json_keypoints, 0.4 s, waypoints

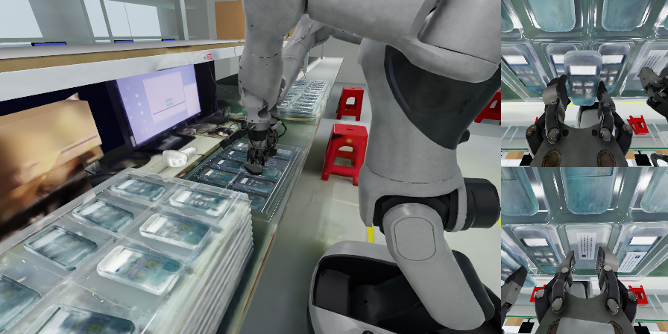R 391 -81 27, 0 1 -100, -4 -100 -1, 39. L 382 60 54, 0 0 -100, -4 -100 0, 52. Camera 157 718 457, 31 -81 -50, -93 -36 0
{"right": {"points": [391.4, -81.6, 146.5, 392.4, -51.2, 26.7, 389.9, -110.6, 26.4]}, "left": {"points": [382.8, 60.1, 173.6, 381.0, 23.8, 53.7, 383.9, 95.7, 53.5]}}

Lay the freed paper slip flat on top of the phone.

{"right": {"points": [389.9, -82.0, 132.4, 390.1, -63.7, 12.5, 388.8, -99.8, 12.4]}, "left": {"points": [382.7, 59.9, 173.8, 381.1, 30.0, 54.0, 383.6, 88.8, 53.7]}}
